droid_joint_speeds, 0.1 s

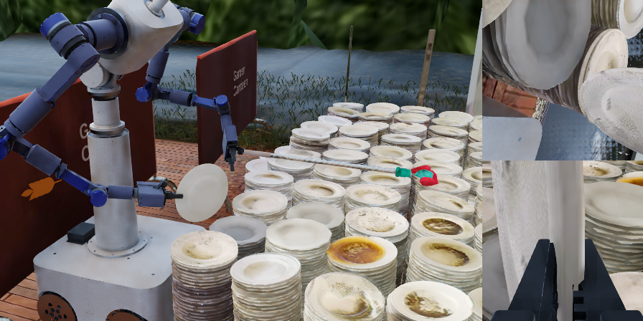R joints -88 71 67 -97 -10 -30 1, 206 -141 648, 81 56 -17, 57 -82 6, 4. L joints 63 96 -88 -102 -46 61 -14, 272 238 647, 40 -70 -59, 29 -51 81, 64. Camera 995 -1688 1411, -32 88 -34, 94 34 0

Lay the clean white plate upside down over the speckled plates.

[0.06, 0.14, 0.34, 0.23, -0.35, -0.41, -0.66, 1.00, 0.00, 0.00, 0.00, 0.00, 0.00, 0.00, 0.00, 0.23]
